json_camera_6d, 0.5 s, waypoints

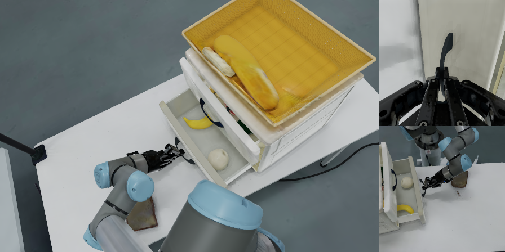R -35 100 1015, 74 -16 66, 42 -66 -63, 8. Camera 1053, -15 -39 -91
{"arm": {"position": [-0.035, 0.100, 1.015], "rotation": [-0.531, -0.737, 0.419, 0.418, -0.658, -0.627], "gripper": 0.008}}

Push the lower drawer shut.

{"arm": {"position": [-0.006, 0.079, 1.017], "rotation": [-0.533, -0.737, 0.416, 0.417, -0.656, -0.629], "gripper": 0.000}}
